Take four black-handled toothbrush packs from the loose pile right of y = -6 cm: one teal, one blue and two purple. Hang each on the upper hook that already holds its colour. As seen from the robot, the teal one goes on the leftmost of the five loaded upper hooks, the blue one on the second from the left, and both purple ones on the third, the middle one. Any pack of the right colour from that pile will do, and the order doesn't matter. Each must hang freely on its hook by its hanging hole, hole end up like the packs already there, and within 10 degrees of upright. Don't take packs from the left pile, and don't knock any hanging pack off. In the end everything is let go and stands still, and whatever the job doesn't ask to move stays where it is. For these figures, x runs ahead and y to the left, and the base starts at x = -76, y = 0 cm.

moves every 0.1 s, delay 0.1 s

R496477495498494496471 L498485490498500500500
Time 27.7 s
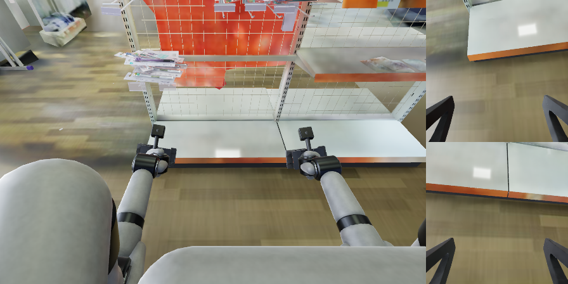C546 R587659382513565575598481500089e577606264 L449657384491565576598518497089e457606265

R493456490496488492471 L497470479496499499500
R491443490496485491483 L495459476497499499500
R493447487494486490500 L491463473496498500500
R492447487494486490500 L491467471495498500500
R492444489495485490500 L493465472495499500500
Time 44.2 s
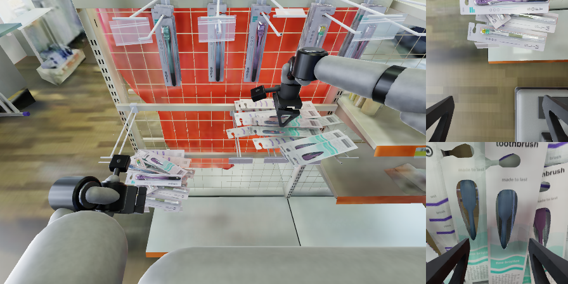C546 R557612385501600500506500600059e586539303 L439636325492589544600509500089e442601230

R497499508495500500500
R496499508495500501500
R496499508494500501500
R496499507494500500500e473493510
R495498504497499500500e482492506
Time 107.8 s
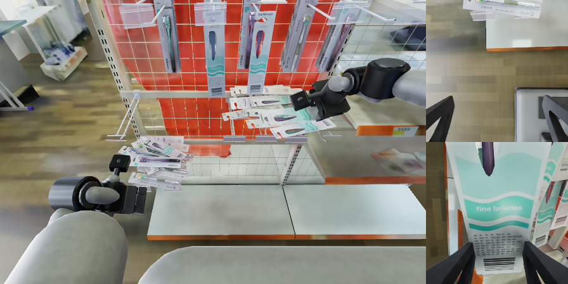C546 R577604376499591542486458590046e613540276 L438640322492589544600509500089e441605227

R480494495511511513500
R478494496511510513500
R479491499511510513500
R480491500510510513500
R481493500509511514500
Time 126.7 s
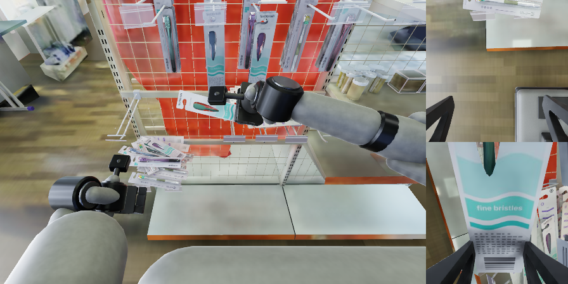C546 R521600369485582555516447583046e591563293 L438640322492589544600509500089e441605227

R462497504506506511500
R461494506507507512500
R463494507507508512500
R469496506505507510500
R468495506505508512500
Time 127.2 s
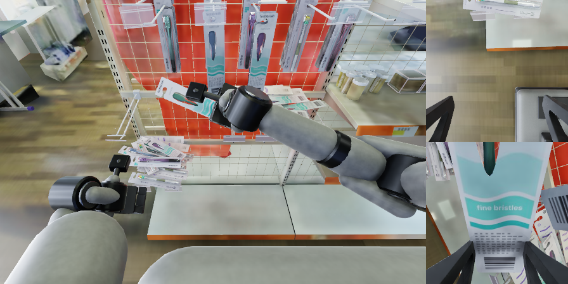C546 R502600369477573564534445576046e577577293 L438640322492589544600509500089e441605227

R467493508507510514500
R474496504505507510500
R474497504504506511500
R473492509507509514500
R465494507507510518500
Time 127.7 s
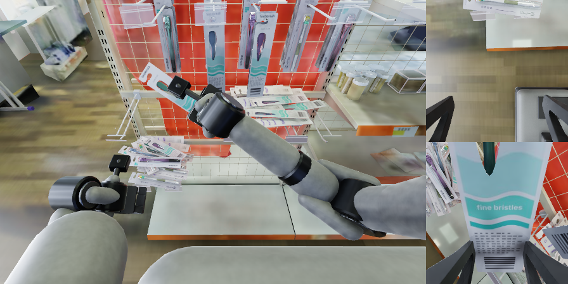C546 R491598372473563573553447566046e562588289 L438640322492589544600509500089e441605227

R466495505506509518500
R473492508507510517500e457516476
R476492507506510517500
R478492506505510518500
R479492506505510518500
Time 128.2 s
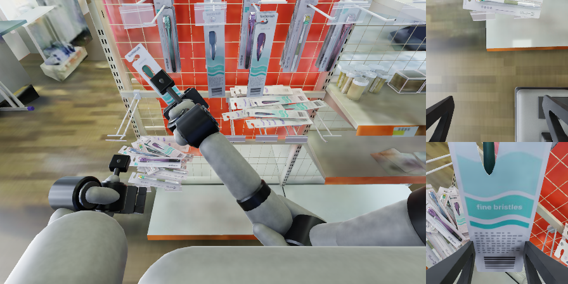C546 R474594374469544585578461549046e539599276 L438640322492589544600509500089e441605227

R483492506505510518500
R485492506505510518500
R488492506505510518500
R494495504503506511500e483497489 Le500499500
R500498503501503504500e496498499 Le500499500
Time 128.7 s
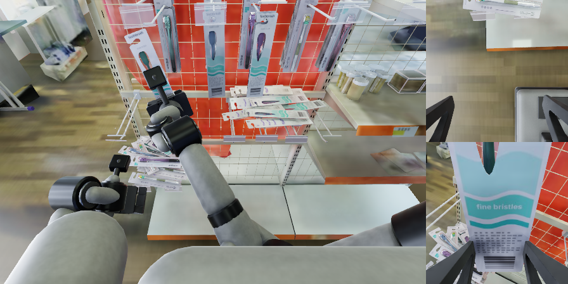C546 R466592375471529591592482535046e526600267 L438640322492589544600509500089e442605227

R497494504502505508500
R491483506505507512500
R487479506504508514500
R493483508502505509500
R497488508501502504500
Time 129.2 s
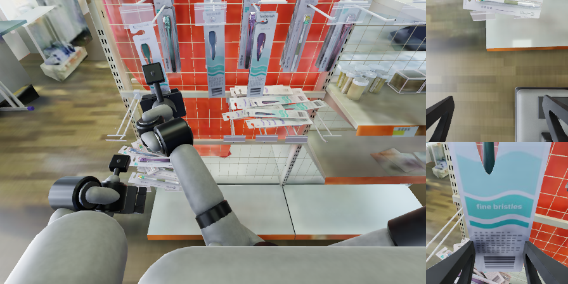C546 R463586377475521595596495526046e521598266 L438640322492589544600509500089e442605227

R501494506e490494497
R501498504e492496496
R501499503
R499498501
R500497501
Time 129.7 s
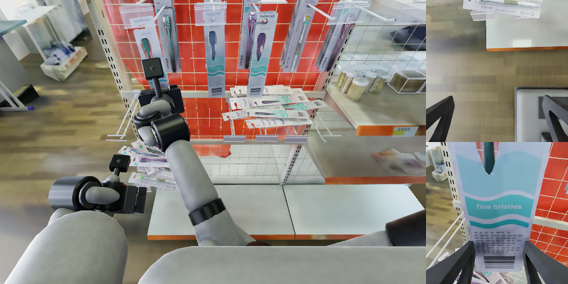C546 R463586378476521595597495525046e518596266 L439640322492589544600509500089e442605227

R500497501
R500497502
hold
hold
hold
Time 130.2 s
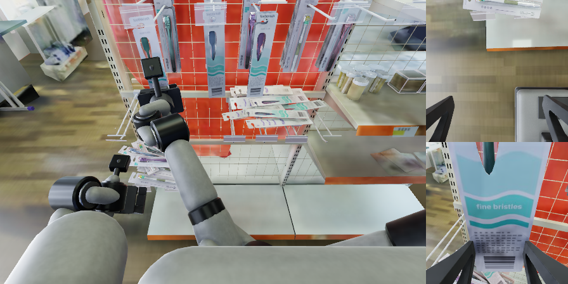C546 R463585379476520595597495525046e518596266 L439640322492589544600509500089e442605227

hold
R501498503
R501497507
R503497509
R502497508
R502498507
R502500508
R503501509
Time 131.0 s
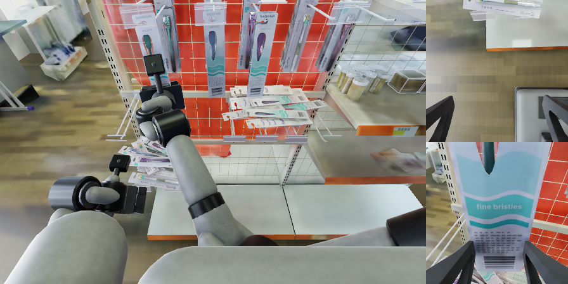C546 R464585382476520595597496525046e518595268 L439640322492589544600509500089e442605227

R504501510
R504501510
R504501509
R504502507
R505503507
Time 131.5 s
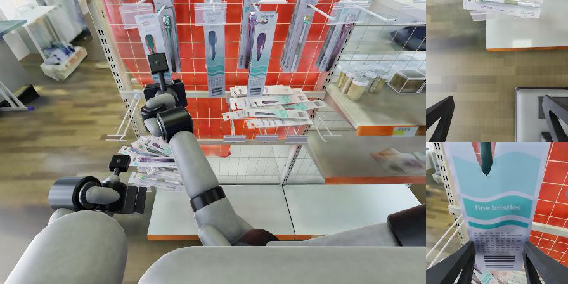C546 R465585386475520595597496526046e518594270 L439640322492589544600509500089e442605227

R506505507
R507506508
R505505506
R502503503
hold
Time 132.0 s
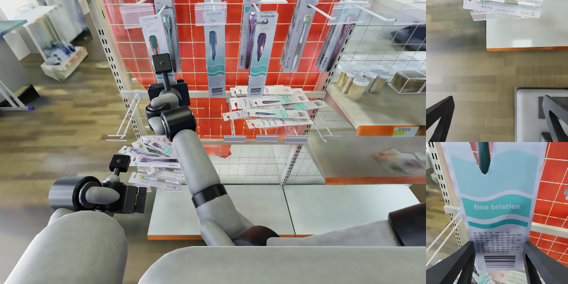C546 R466587388476520595597496525046e518594271 L439640322492589544600509500089e442605227

hold
hold
R501500501500500500525
R501500500500500500525
R500499500500500500515
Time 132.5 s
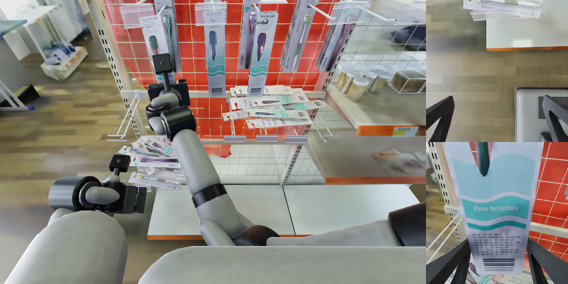C546 R466587389476520595597496525063e518593271 L439640322492589544600509500089e442605227

hold
hold
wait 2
R502498494
R503497490
R503496488
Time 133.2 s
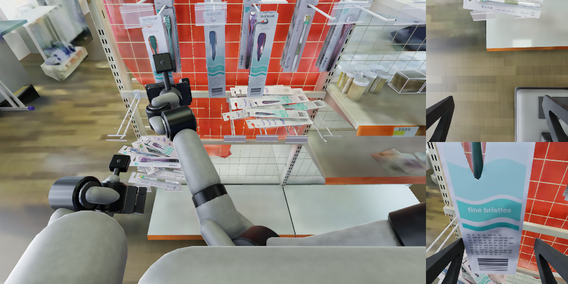C546 R467585388476518595597497525070e518594271 L439640322492589544600509500089e442605227

R501503491
R502503492
R502499492
R502498491
R502499491
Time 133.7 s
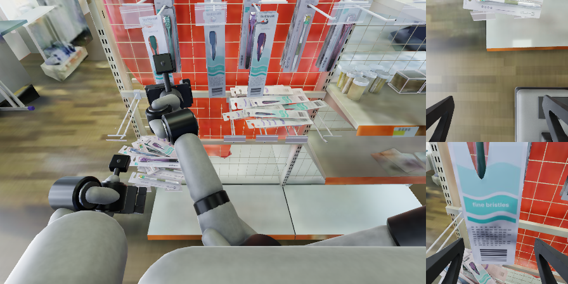C546 R468585385476519595597496525070e519596268 L439640322492589544600509500089e442605227

R502500491
R501500493
R501501496
R500501498
R500500498
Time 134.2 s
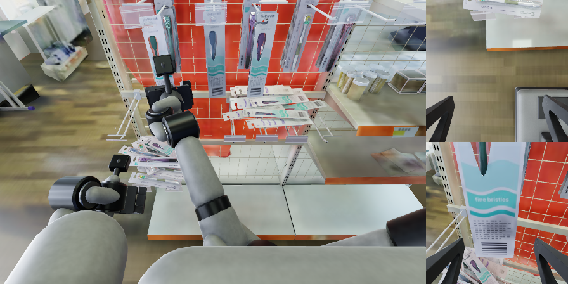C546 R468585383476519595597496525070e519597267 L439640322492589544600509500089e442605227

R500500498
hold
hold
hold
hold
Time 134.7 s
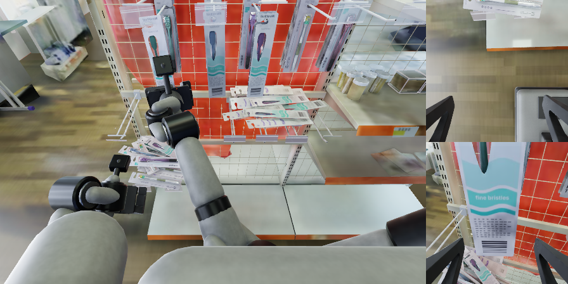C546 R468585382476519595597496525070e519597266 L439640322492589544600509500089e442605227

hold
hold
hold
hold
hold
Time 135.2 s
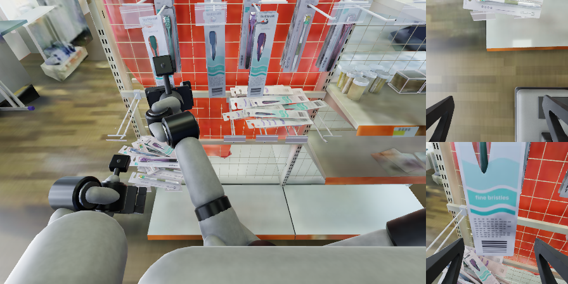C546 R468585382476519595597496525070e519597266 L439640322492589544600509500089e442605227

hold
hold
hold
hold
hold
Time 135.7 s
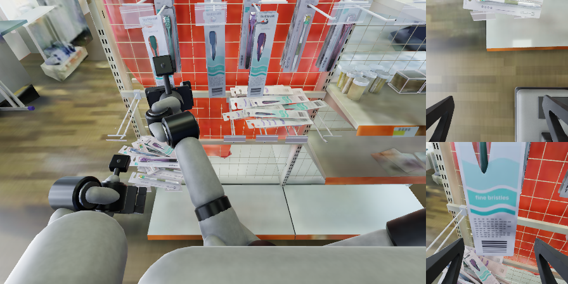C546 R468585382476519595597496525070e519597266 L439640322492589544600509500089e442605227

done
